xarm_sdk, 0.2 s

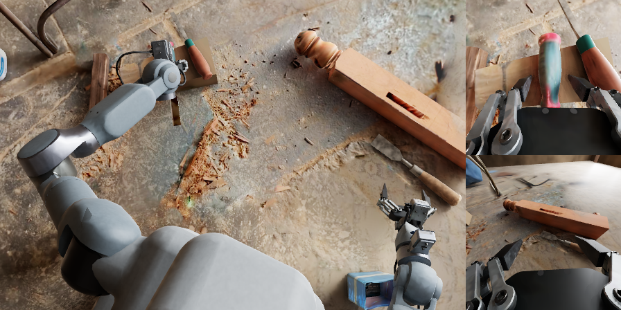R 435 -338 241, 81 20 -55, 26 -97 3, 101. L 522 449 108, 40 26 -88, 54 -84 0, 72. Camera 110 29 1431, 17 8 -98, 42 -91 0
right.set_servo_cartesian([435.5, -337.8, 241.4, 176.5, -56.9, 18.0])
right.set_gripper_position(850)
left.set_servo_cartesian([521.6, 448.7, 107.9, -179.8, -28.6, 32.7])
left.set_gripper_position(607)

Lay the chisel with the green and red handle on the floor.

left.set_servo_cartesian([522.5, 448.4, 105.0, -179.8, -28.6, 33.2])
left.set_gripper_position(272)
